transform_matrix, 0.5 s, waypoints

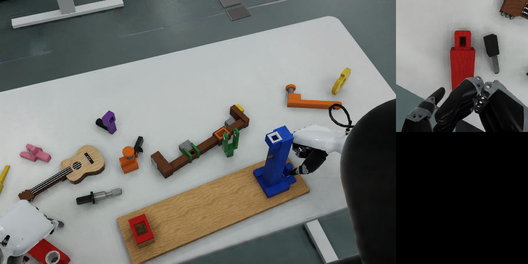R 401 -143 44, -16 78 -61, 98 20 1, 26, tips -46 124 178, -51 173 197, -52 124 145, -72 130 134, -91 136 124. L 358 398 49, -7 -7 -100, 67 -74 0, 57, tips 50 101 185, 53 191 195, 55 125 144, 76 130 135, 96 133 126. Camera -14 172 858, 56 -15 -82, -26 -97 0
right matrix: -0.133 0.979 -0.156 0.401 0.593 0.204 0.779 -0.143 0.794 0.011 -0.607 0.044; gripper: 0.026; thumb: -0.046 0.124 0.178; index: -0.051 0.173 0.197; middle: -0.052 0.124 0.145; ring: -0.072 0.130 0.134; little: -0.091 0.136 0.124
left matrix: 0.739 0.671 -0.070 0.358 0.667 -0.742 -0.069 0.398 -0.098 0.004 -0.995 0.049; gripper: 0.057; thumb: 0.050 0.101 0.185; index: 0.053 0.191 0.195; middle: 0.055 0.125 0.144; ring: 0.076 0.130 0.135; little: 0.096 0.133 0.126

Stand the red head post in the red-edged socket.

right matrix: -0.132 0.979 -0.157 0.399 0.591 0.205 0.780 -0.141 0.796 0.010 -0.605 0.044; gripper: 0.032; index: -0.052 0.173 0.196
left matrix: 0.740 0.668 -0.075 0.357 0.664 -0.744 -0.072 0.396 -0.104 0.003 -0.995 0.039; gripper: 0.062
